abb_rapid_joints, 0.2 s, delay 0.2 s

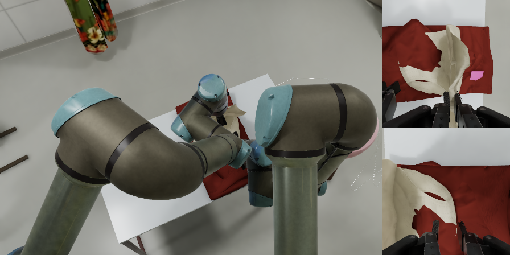R joints 90 -32 127 -209 -82 -108, 524 -133 154, 39 14 -91, -86 -31 -42, 30. L joints 47 -42 95 -161 -87 36, 628 -81 262, 26 -15 -95, 95 23 22, 9. Camera 74 52 1335, 42 -3 -91, -6 -100 0
T_ROB_R: MoveAbsJ [89.6,-31.5,126.6,-209.1,-81.9,-107.9], vmax, fine, tool0;
T_ROB_R: g_MoveTo 29.5;
T_ROB_L: MoveAbsJ [47.1,-41.5,95.2,-160.9,-86.8,35.8], vmax, fine, tool0;
T_ROB_L: g_MoveTo 9.0;

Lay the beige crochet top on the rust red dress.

T_ROB_R: MoveAbsJ [86.1,-34.1,128.8,-208.4,-80.4,-111.2], vmax, fine, tool0;
T_ROB_R: g_MoveTo 29.7;
T_ROB_L: MoveAbsJ [44.1,-41.3,99.3,-167.3,-82.3,34.3], vmax, fine, tool0;
T_ROB_L: g_MoveTo 0.3;
